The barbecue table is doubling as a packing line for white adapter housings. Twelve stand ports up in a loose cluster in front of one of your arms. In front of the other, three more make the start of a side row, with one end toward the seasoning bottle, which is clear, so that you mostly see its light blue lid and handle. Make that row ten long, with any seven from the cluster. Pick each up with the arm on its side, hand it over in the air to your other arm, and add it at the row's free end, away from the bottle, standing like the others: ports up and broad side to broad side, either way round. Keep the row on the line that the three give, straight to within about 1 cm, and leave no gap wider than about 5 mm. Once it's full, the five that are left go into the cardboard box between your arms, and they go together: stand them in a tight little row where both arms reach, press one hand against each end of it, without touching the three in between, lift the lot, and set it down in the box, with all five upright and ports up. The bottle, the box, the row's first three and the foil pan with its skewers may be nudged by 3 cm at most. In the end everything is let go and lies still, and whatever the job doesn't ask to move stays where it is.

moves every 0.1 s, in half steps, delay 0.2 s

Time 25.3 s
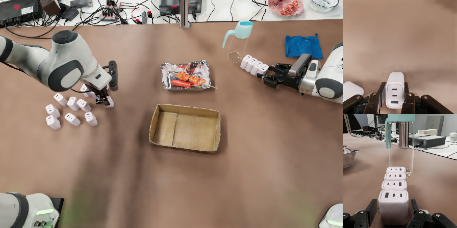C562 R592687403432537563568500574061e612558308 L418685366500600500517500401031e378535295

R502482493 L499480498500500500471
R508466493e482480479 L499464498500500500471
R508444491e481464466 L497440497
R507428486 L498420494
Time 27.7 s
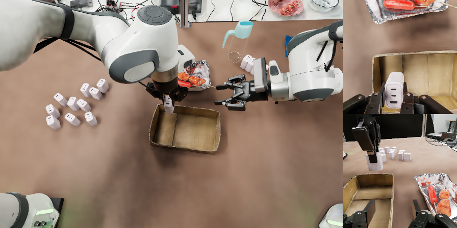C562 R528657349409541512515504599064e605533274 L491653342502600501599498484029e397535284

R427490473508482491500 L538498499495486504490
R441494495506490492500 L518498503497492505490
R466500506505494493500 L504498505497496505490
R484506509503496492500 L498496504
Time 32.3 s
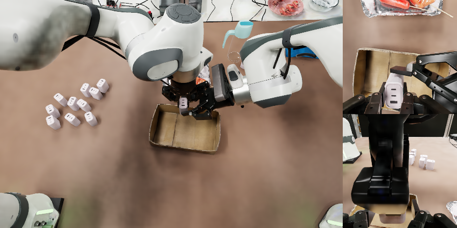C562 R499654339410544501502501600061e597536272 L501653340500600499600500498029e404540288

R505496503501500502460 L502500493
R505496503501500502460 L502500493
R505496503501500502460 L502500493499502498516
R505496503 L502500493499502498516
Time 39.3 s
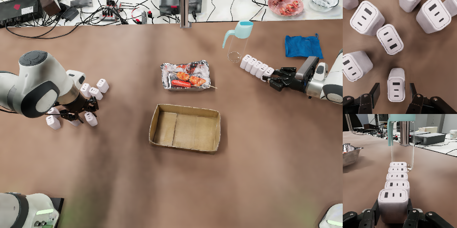C562 R596686397432539562568501574044e602559305 L402683343500600499588500547054e376526277

R497512500 L500510513
R496508498 L500510513
Re475514495 L499510508
Re474514494 L500508506
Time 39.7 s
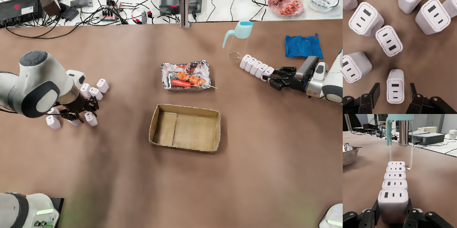C562 R596687398432539562568501574044e598562305 L402683344500600500588500547054e376527278

L500504503
R499502496500500500520 L500500500500502500460
R500500497500502500520 L500498500500502500460
R500498497500502500520e485508495 L499496498500502500460
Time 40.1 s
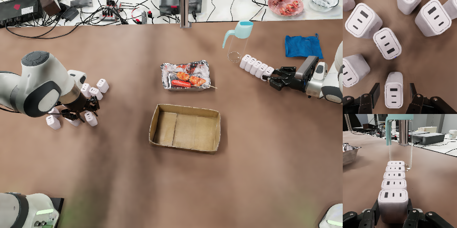C562 R596687399432539562568500574044e595564305 L402685345500600500588500547053e377527280

R500498497500502500514e486506496 L500496497500502500460
R502498496 L500496497500502500467
R502500493 L500498497500502500471
R506482492 L500478497500502500471
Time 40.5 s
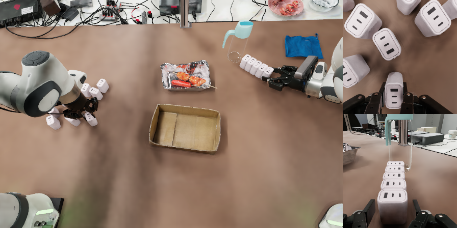C562 R596687399432539563568500573064e593564304 L402685345500600500588500547029e377528280

R509462492e492482481 L500460497500502500471
R509442492e494466471 L500436497
R504428489 L499418493
R500406484500494503500 L501400489497504500490
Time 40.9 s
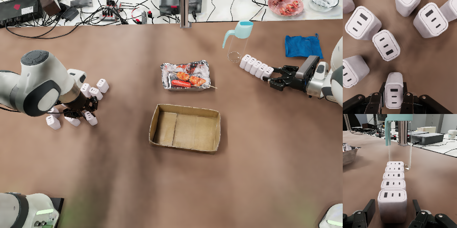C562 R597685399433539563568500573064e592564303 L403683346500600501588499547029e376527279

R499388477498490501500 L505390485497506500490
R467376481498482501500 L543388482496512498490
R432370485498476501500 L580392476496518498490
R388400474497472500500 L625412474496522498490
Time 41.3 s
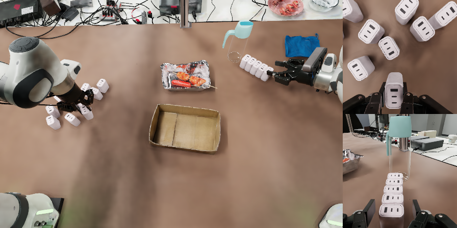C562 R598674399431539561566499575064e591559297 L402671348500600501589500546029e374524268

R361432464497472497500 L657434471494526500490
R353462439498470494500 L672458471494524500490
R357480417496470493500 L678476471492522499490
R370486395496470493500 L679488475490520501490
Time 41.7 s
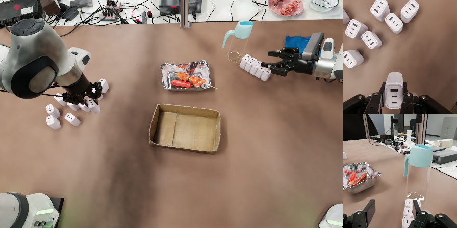C562 R585660397424537553557500582064e592550290 L415659347500600503593499537029e374522259

R381486383496470493500 L679496478490520501490
R390482375499470493500e549434437 L679500484491520502490
R396478370502468493500e559432439 L680502485491520502490
R398476369506468495500 L680502485491520505490
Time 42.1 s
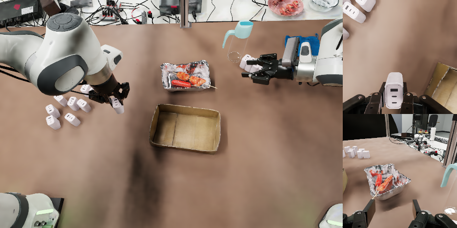C562 R560659382416540537541502591064e589545280 L444654343501600503597498522029e380524264

R397474367506468495500 L681502487491520505490
R395476366506468495500 L680500488491520505490
R394476364506466495500 L677502488493520504490
R392478371507466496500 L660502489493518504490
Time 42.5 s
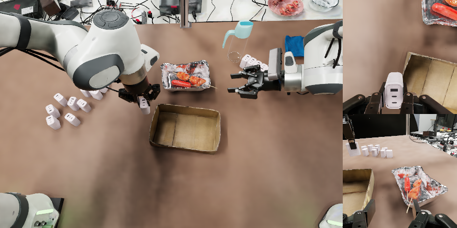C562 R543658363412542523527504596064e592539272 L470653342502600503600498510029e388528275

R394478380509466495500 L644504490494514505490
R397482414509470495500 L613504490494508505490
R402484444509474495500 L590504491494504505490
R418486478509482495500 L557504493494502505490
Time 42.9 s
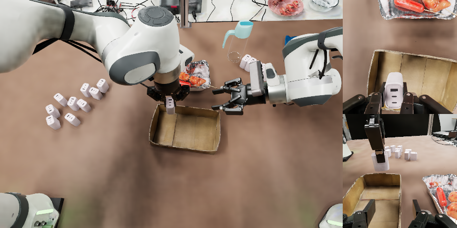C562 R525657344410542509512505599064e593535265 L492652341502600502600498499029e397534284

R432488500508490493500 L533504493494500505490
R458496512508494493500 L516502491497498505490
R475500517506498492500 L508502488497498505490
R489502518505500493500 L505500485497498505490
